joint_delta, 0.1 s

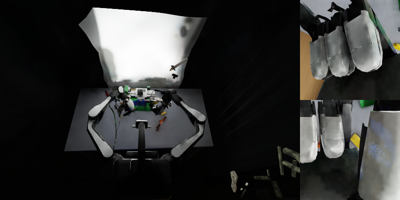R joints -11 -72 85 23 -81 81, 466 -54 162, 70 55 -46, 57 -4 82, 22, tips 39 99 68, 43 50 73, 26 76 4, 40 74 -8, 53 73 -26. L joints 11 -88 107 144 -81 -56, 390 177 104, -85 33 -42, 1 -77 -64, 28, tips 36 -100 71, 36 -46 72, 20 -73 12, 33 -72 -2, 47 -71 -16. Camera -172 -18 1301, 51 -3 -86, -1 -100 2

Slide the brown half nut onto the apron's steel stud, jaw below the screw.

R500500500500500500506t500499500i500500500m500500500 L502490516509490510506t500501500i500500500
